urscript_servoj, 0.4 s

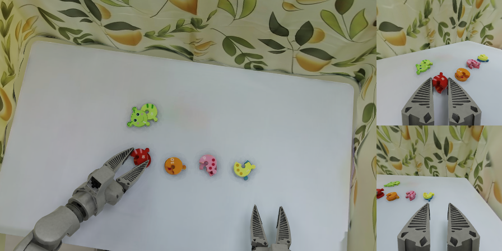R joints -141 -4 13 -158 11 -28 5, 337 -265 82, 87 4 -49, 5 -100 0, 60. L joints 101 28 -1 -142 -17 48 -16, 452 109 40, 71 -46 -54, -55 -84 0, 48. Camera 227 -64 1247, 27 3 -96, 11 -99 0
servoj([-2.4563, -0.0634, 0.2262, -2.7657, 0.1914, -0.4824, 0.0812]) # right
rq_move(128) # right
servoj([1.7681, 0.4963, -0.0259, -2.4771, -0.3033, 0.8320, -0.2739]) # left
rq_move(153) # left

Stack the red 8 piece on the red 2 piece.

rq_move(125) # right
servoj([1.7726, 0.4969, -0.0183, -2.4587, -0.2967, 0.8084, -0.2744]) # left
rq_move(126) # left
